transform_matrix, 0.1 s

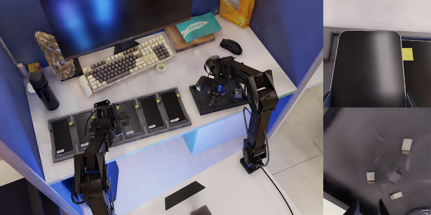R 310 -344 39, -3 -2 -100, 51 -86 0, 21. L 435 119 58, 65 -22 -73, -21 -97 11, 76. Camera -226 225 1209, 45 -24 -86, -48 -88 -1
right matrix: 0.860 0.510 -0.028 0.310 0.510 -0.860 -0.018 -0.344 -0.033 0.001 -0.999 0.039; gripper: 0.021
left matrix: 0.734 -0.205 0.648 0.435 -0.081 -0.973 -0.216 0.119 0.675 0.106 -0.730 0.058; gripper: 0.076

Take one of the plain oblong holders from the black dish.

right matrix: 0.859 0.511 0.018 0.319 0.511 -0.859 -0.006 -0.342 0.013 0.014 -1.000 0.043
left matrix: 0.694 -0.177 0.698 0.442 -0.110 -0.984 -0.141 0.132 0.712 0.021 -0.702 0.053; gripper: 0.062
